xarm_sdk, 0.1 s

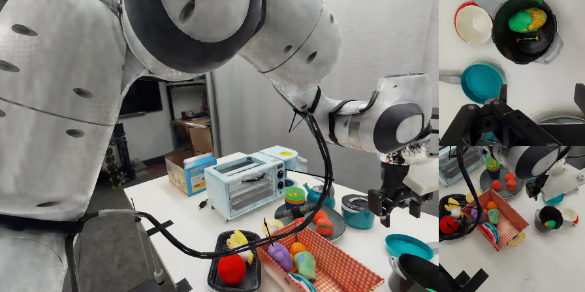R 692 -139 209, 15 -5 -99, -88 45 -16, 75. Camera 104 -282 570, 52 81 -28, 82 -56 -10
arm.set_servo_cartesian([692.0, -139.3, 208.5, -170.9, 1.4, -116.8])
arm.set_gripper_position(722)

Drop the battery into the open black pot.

arm.set_servo_cartesian([634.8, -101.4, 239.2, -172.1, 0.0, -121.4])
arm.set_gripper_position(719)
